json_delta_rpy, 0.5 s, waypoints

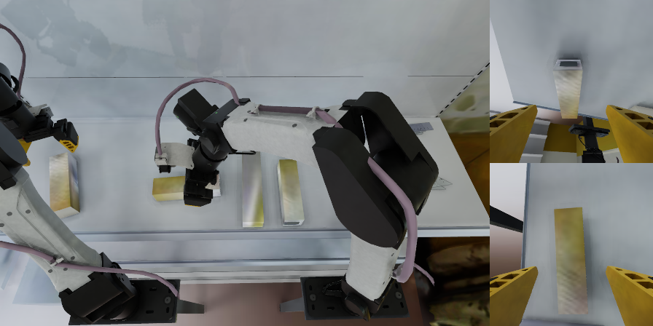R 252 113 63, -4 47 -88, 100 4 -2, 93. L 308 448 92, -20 -8 -98, 35 -94 0, 93. Camera -28 -2 620, 50 -2 -87, -2 -100 1

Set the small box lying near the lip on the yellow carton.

{"right": {"position": {"x": -1.6, "y": 13.9, "z": 6.8}, "rotation": {"roll": 1.6, "pitch": -0.8, "yaw": 1.8}, "grip": 1.00}, "left": {"position": {"x": -4.4, "y": 3.5, "z": -17.2}, "rotation": {"roll": -1.5, "pitch": 2.4, "yaw": 0.2}, "grip": 1.00}}
